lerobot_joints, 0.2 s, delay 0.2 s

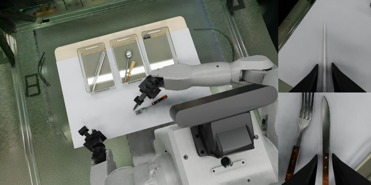R joints -42 -31 87 105 22 -38 67, 334 57 21, -12 17 -98, 83 56 0, 31. L joints -57 18 10 -125 44 24 -30, 207 401 14, 56 29 -77, 46 -89 -1, 28. Camera 144 148 1124, 19 -5 -98, -26 -97 0
{"right_j1.pos": -42.4, "right_j2.pos": -31.1, "right_j3.pos": 87.0, "right_j4.pos": 104.8, "right_j5.pos": 21.9, "right_j6.pos": -38.2, "right_j7.pos": 67.0, "right_grip.pos": 34, "left_j1.pos": -56.8, "left_j2.pos": 18.0, "left_j3.pos": 10.5, "left_j4.pos": -125.1, "left_j5.pos": 44.0, "left_j6.pos": 24.1, "left_j7.pos": -30.1, "left_grip.pos": 31}

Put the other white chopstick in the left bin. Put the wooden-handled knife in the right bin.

{"right_j1.pos": -40.6, "right_j2.pos": -30.7, "right_j3.pos": 85.8, "right_j4.pos": 104.2, "right_j5.pos": 24.1, "right_j6.pos": -37.9, "right_j7.pos": 67.6, "right_grip.pos": 0, "left_j1.pos": -55.9, "left_j2.pos": 15.2, "left_j3.pos": 11.2, "left_j4.pos": -124.3, "left_j5.pos": 41.2, "left_j6.pos": 25.2, "left_j7.pos": -28.0, "left_grip.pos": 0}
